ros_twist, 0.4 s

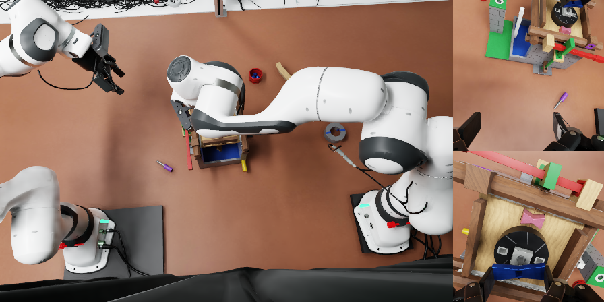R 316 37 225, 11 -24 -97, 92 40 0, 64. L 433 351 275, -20 -50 -84, -95 -10 28, 88. Camera -165 28 1171, 35 -1 -94, -6 -100 -1

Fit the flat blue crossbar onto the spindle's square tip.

right_twist: {linear: {x: 0.001, y: 0.003, z: -0.020}, angular: {x: 0.00, y: 0.00, z: 0.00}}
right_gripper: {position: 0.023}
left_twist: {linear: {x: 0.000, y: 0.000, z: 0.000}, angular: {x: 0.00, y: 0.00, z: 0.00}}
left_gripper: {position: 0.088}
